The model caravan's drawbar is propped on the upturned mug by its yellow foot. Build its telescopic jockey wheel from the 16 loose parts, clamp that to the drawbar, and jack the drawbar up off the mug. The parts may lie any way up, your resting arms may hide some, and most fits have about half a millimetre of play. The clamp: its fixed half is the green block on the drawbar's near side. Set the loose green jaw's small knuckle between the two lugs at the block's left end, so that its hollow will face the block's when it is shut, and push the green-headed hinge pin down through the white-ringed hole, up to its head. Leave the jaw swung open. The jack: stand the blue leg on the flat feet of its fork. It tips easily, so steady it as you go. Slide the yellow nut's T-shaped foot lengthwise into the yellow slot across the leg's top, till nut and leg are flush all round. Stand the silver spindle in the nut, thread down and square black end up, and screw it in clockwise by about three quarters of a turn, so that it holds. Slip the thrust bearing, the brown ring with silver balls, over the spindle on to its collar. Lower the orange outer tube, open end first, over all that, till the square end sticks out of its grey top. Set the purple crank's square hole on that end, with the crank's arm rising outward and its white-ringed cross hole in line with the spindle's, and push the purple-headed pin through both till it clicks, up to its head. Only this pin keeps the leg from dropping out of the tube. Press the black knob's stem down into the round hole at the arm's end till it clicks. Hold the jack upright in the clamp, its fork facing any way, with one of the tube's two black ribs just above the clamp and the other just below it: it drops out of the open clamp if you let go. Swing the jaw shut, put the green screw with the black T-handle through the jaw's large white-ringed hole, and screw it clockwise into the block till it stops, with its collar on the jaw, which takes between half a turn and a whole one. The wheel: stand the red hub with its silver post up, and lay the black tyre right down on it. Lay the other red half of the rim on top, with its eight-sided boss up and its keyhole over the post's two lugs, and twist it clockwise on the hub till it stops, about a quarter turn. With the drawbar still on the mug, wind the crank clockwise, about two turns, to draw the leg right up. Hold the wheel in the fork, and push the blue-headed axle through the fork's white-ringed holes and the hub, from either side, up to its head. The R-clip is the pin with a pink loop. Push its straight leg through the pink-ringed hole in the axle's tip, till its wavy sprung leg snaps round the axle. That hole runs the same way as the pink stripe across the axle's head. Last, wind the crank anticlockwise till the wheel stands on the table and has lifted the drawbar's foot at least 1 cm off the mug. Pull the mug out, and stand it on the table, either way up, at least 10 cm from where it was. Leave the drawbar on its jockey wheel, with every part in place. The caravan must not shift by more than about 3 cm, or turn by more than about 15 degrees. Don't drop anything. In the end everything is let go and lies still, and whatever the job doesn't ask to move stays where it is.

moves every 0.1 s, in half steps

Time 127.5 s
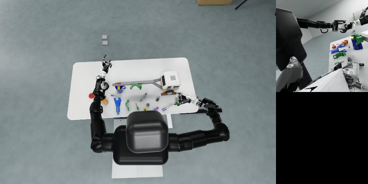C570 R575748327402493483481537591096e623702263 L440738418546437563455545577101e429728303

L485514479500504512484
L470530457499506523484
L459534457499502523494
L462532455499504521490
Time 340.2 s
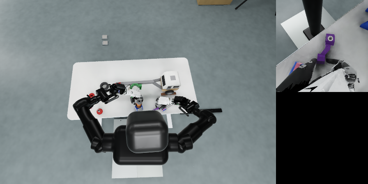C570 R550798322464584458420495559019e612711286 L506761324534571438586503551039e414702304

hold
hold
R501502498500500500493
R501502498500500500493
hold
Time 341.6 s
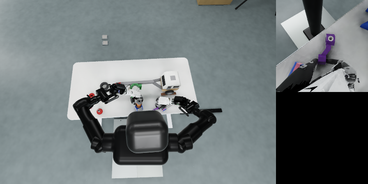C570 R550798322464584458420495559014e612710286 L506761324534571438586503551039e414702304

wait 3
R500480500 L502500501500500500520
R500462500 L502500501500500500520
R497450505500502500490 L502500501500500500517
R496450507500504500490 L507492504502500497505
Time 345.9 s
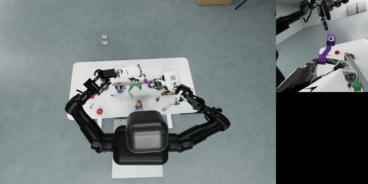C570 R522718342401509488491528596014e618691278 L509703351559581493579445527042e411686300

L503498499
hold
L501496498
L501496498
L503496499
L503496499
L501496498
L501496498
L503496499
L503496499
L500496500
hold
L513508499
L521518497
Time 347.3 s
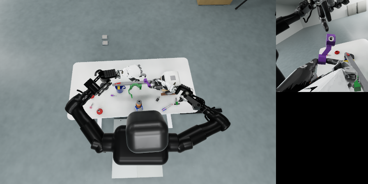C570 R522718342401509488491528596014e618691278 L510704351559581493579445527042e411687300

L518516495
L514510497
L513510499
L514514497
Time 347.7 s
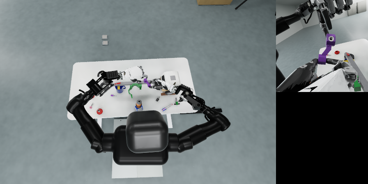C570 R522718342401509488491528596013e618691278 L513707351559581493579445527042e412688301

L512512496
L511508498
L508506498
L508506498
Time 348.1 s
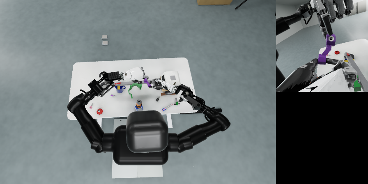C570 R522718342401509488491528596013e618691278 L514709351559581493579445527042e413689302

L508506498
L509506496
L507502497503500499460
L506498499503500499460
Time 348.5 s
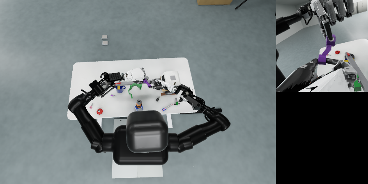C570 R522718342401510488491528596013e618691278 L516711350559581493579445527025e413690302

L503496499501500498479
L502496501501500498479
L503496499501500498479
L501496498
L501496498
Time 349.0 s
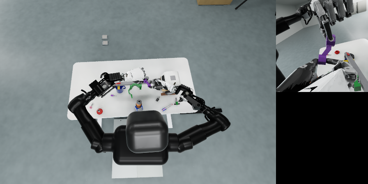C570 R522719342401510488491528596013e618691278 L516711350559581494579445527025e413690302

L501496498
L503496499
L503496499
L501496498
L501496498
L501496498
L501496498
L501496498
L503496499
L503496499
L501496498
R500498500500500500523 L501496498
R500498500500500500523 L501496498
R500500500500500500514 L501496498
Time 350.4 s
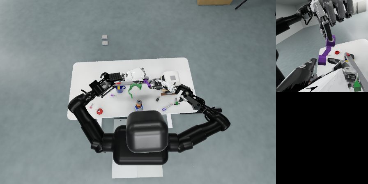C570 R522718342401509488491528596024e618691278 L516711350559581494579445527025e413690302

R500502500500500500505 L503496499
L502496501
L500496500
L501496498
L501496498
L501496498
L503496499
L503496499
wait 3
R519498503
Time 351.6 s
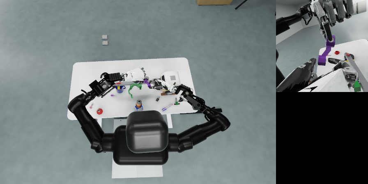C570 R523718342401509488491528596026e618691278 L516711350559581494579444527025e413690302

R537496505
R544504505502498501505
R539514501503494502505
R514538490506488506512
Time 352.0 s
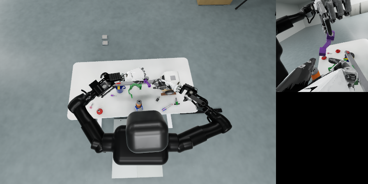C570 R530720342402509484487525596030e619692275 L516711350559580494579444527025e413690302

R490556479509482508512
R477554476505482508508
R476552475505484508513
R473556471508482510512
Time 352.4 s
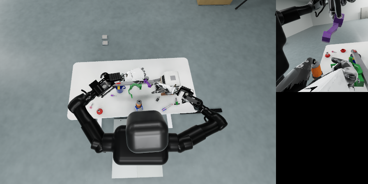C570 R527731338404506473474517595043e617698279 L516711350559580494579444527025e413690302

R471562467508482510508
R469560466508482510510
R468558465508482510509
R467556467508484510505
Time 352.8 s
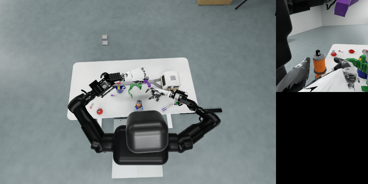C570 R521744332408503461461508592051e614708283 L516711350559580494579444527025e413690302

R477532480503490507500
R477526483501492506500
R476528482506492506500
R475530479506492506500e482546503
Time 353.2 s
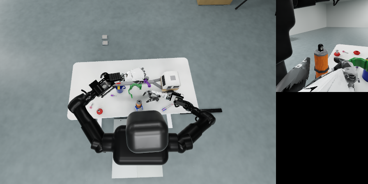C570 R517750328411502455455503589051e611714285 L516711350559580494579444527025e413690302

R479522484503492507500e485542498
R485518486500494504500
R485512490
R485506493
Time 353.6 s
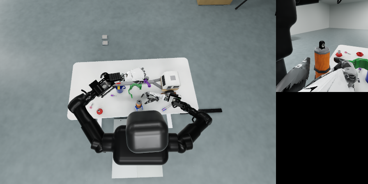C570 R514754326412501453453501588051e609719285 L516711350559580494579444527025e413690302

R488506492
R489506491e496522491
R489506491e495524490
R489510488
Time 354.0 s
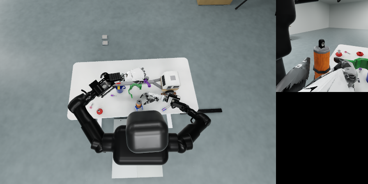C570 R512755325412501453453501588051e608722284 L516711350559580494579444527025e413690302

R488508490499498502500
R492502495
R495498497
hold
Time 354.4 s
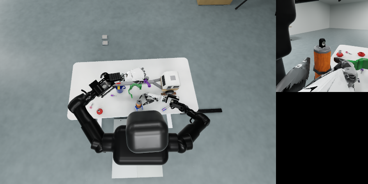C570 R511756324412500452452501588051e607724284 L516711350559580494579444527025e413690302

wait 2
R492502495 L495512490486496496490
R485508490501498503500 L490524479470492491490
R479512484 L483536475466490490490
R480510487 L483534475466490490490
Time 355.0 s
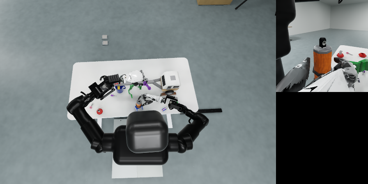C570 R508758323412500452452500588051e606725284 L515714346565574482573445541025e410693300

R481508488 L483534475466488490490
R483508489e493520493 L485534476466488490490
R490504494500498500488e495518490 L484534473466490490490
R496502495499498502488 L484532473466490490490
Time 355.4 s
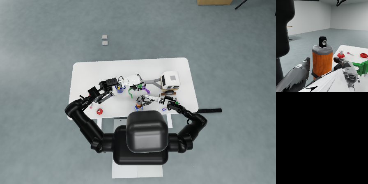C570 R506759321413500451451500587047e605728284 L512720341572562471565452558025e406697297

R499502497500500500489 L484530473465488492490
R500502500500500500493 L484530473465488492490
R500500500500500500462 L485530471465488492490
R500500500500500500464 L487530473465488492490
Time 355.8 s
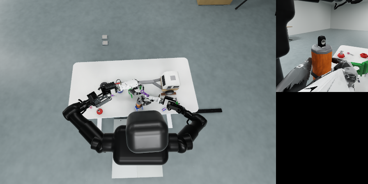C570 R506759321413500451451500587039e605729283 L510724335579549463557464574025e402701293

R500500500500500500464 L487528473467490493490
R500500500500500500464 L485528471467490493490
Re499510490 L485528471465488492490
Re499512490 L486528470464488494490
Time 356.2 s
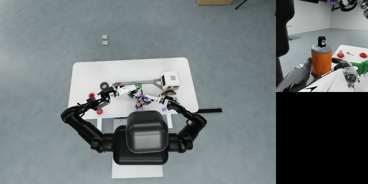C570 R506759322413500451451499587039e605729283 L508729330585534459549481585025e399703289

R500502496 L486530470465488495490
L487528473468490494490
L490520482479494496490
L494520491487496499490
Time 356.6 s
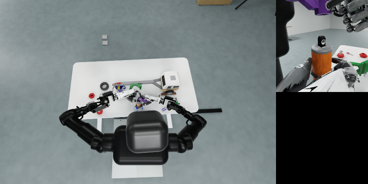C570 R506759321413500452452500587039e605730282 L506733326588523458544495590025e397704286

L495522492491496499490
L495524492491496499490
L497514493493498500490
L498512496
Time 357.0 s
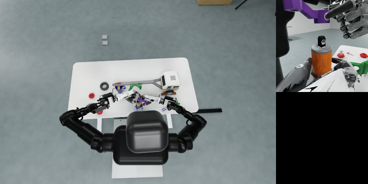C570 R506759321413500451451500587039e605730282 L506736325589520460541499591025e396706285

Re498510492 L499514497
Re498510492 L498516499
L498514499
L498516499
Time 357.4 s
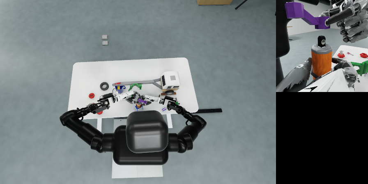C570 R506759321413500451451500587039e605731281 L506739325589521460541500591025e396707285

L499512497
L501506498
hold
hold
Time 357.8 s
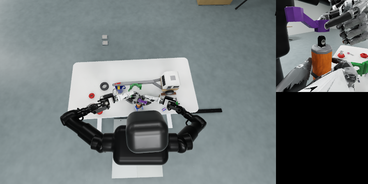C570 R506759321413500451451500587039e605731281 L506739325589520459541500591025e396707285

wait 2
L500504496497504501490
L503506495495508504490
L502504497496506502490
hold
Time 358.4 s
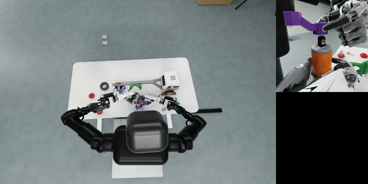C570 R506759321413500451451500587039e605731281 L506741324587521456544502590025e397707286

hold
hold
L500502500500502500490
L499504502501504503490
L500504500
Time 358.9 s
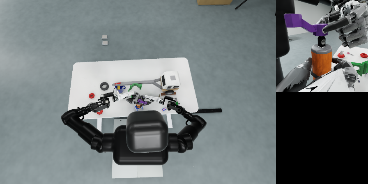C570 R506759321413500451451500587039e605731281 L506741324587521455546503589025e397707286

L501502498
L503504499
L504504500
L501504503
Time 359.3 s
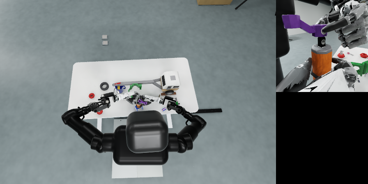C570 R506759321413500451451500587039e605731281 L506741324586522454546503589025e398707287

L500504504
L498504503
L496504500
L497506498
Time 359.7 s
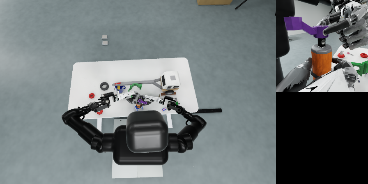C570 R506759321413500451451500587039e605731281 L506742325586522454546502589025e398708287

L499506497
L500506500
L500504500
L499504497
L499504497
L498504499
L498504499
L498504499
L498504499
L498504499
L498504499
L500504500
L501504498
hold
L498506499500486500490
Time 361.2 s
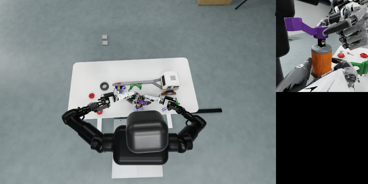C570 R506759321413500451451500587039e605731281 L506742325587521455546502589025e398708287

L498506499500472500490
L498508496497466501490
L498508496497466501490
L498508496497496501490
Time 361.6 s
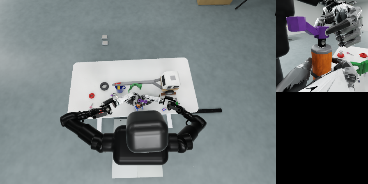C570 R506759321413500451451500587039e605731281 L506742325594521474526501597025e396709283

L498508496496524502490
L498508499498532503490
L502504501499532502490
L505494503501534498490
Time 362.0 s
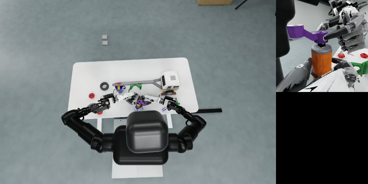C570 R506759321413500451451500587039e605731281 L505744324586522454546504589025e398708287

L505494503501534498490
L505494503501534498490
L508494503501534498490
L507494504501504498490
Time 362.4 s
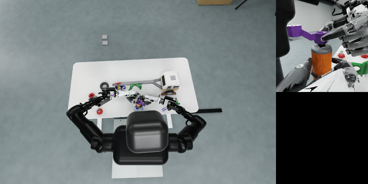C570 R506759321413500451451500587039e605731281 L506745324575522437563504577025e402709292

L506494502501478498490
L502494497501468498490
L500496496501468498490
L500498496499482497490
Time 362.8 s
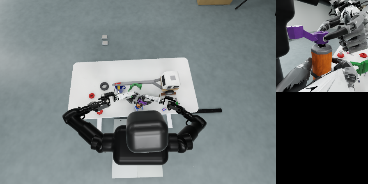C570 R506759321412500452452500588039e605731281 L506745325585523453548503588025e399708288

L500500496
hold
hold
L503496499
L503496499
L503496499
L503496499
L503496499
L503496499
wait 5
L503500499
L503502499498500496490
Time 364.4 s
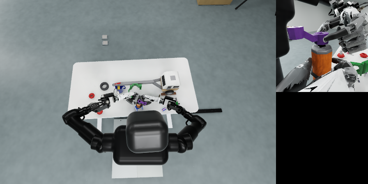C570 R506759321413500451451500587039e605731281 L506745325587521455546503589025e398709287

L503504499501500498490
L501506498502500504490
L501508498500500500490
L501508498498500496490
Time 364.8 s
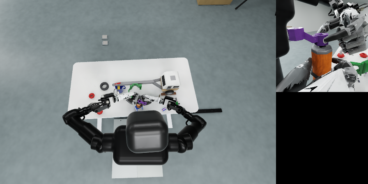C570 R506759321413500452452500587039e605731281 L506745325587521455546502589025e398709287

L501510498498500499490
L501510498
L501508498
L501506498
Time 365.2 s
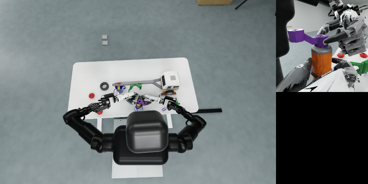C570 R506759321413500452452500587039e605731281 L506746325587521455546502589025e398710287

L501504498
L501504498
L501504498
L501504498
L501504498
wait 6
L503502499501500503521
L503502499501500503521
L501500498499500502517
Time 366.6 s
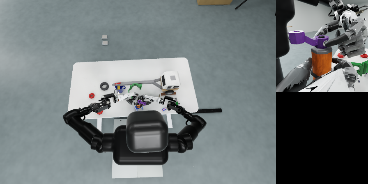C570 R506759321413500451451500587039e605731281 L506747324586521455546503589036e398710287

L499498502500500500505
hold
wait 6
L482496510
L467492519
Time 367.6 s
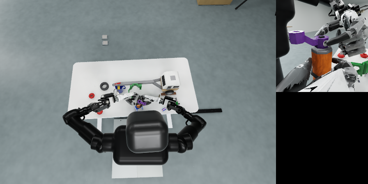C570 R506759321413500451451500587039e605731281 L504747325586521454547503588037e398709287

L457494527
L455498526502498501500
L449516524505494510500
L443534523507490519500
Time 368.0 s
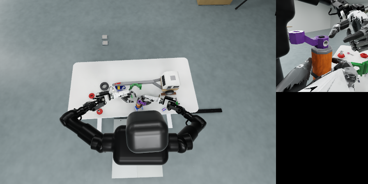C570 R506759321413500451451500587039e605731281 L495748330586526456545503589037e396706284

L458528514505492515500
L457530515505492515496
L449540517505490518500
L442548520506488520500
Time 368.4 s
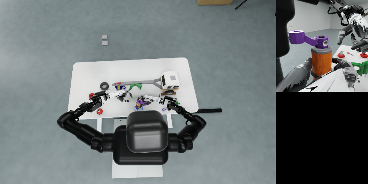C570 R506759321413500451451500587039e605731281 L486755333585538463539504592037e393704281

L440546519505490522500
L440544519505490522500
L440544519506488520500
L465528511504492512500
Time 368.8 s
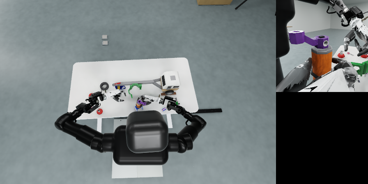C570 R506759321413500451451500587039e605731281 L475763337581551470532505595037e392702278

L462528511503494514494
L450536515505492518494
L439544521506488520500
L463528510502494511500
